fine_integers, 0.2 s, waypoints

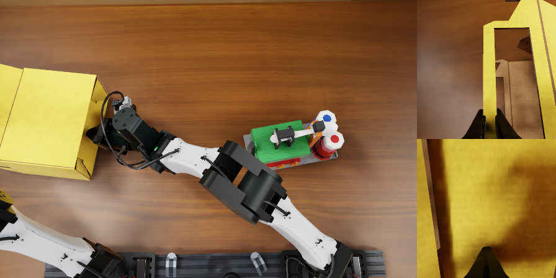R 326 321 62, 25 89 -38, -6 -38 -92, 0. L 376 595 148, 69 -7 -72, -13 -99 -3, 9. Camera 28 21 917, 31 0 -95, -1 -100 0
32604,32134,6194,-19522,2269,-2043,0,37588,59502,14798,28857,-1995,11720,939

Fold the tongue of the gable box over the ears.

33452,32212,6196,-19428,2432,-2297,0,37953,58618,14754,28597,-2101,11606,0
